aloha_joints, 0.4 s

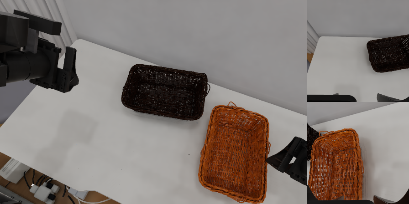R joints -12 111 64 -12 -30 0, 409 -301 126, 54 40 -74, 7 -90 -43, 56. L joints 1 73 70 -40 0 1, 339 308 326, 73 1 -68, 0 -100 -1, 73. Camera 91 -44 802, 48 20 -85, 38 -93 0
[0.019, 1.275, 1.217, -0.692, 0.004, 0.016, 0.98, -0.211, 1.938, 1.111, -0.204, -0.529, 0.002, 0.76]

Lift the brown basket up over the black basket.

[0.019, 1.275, 1.217, -0.692, 0.004, 0.016, 0.98, -0.179, 2.024, 1.127, -0.118, -0.514, 0.040, 0.76]
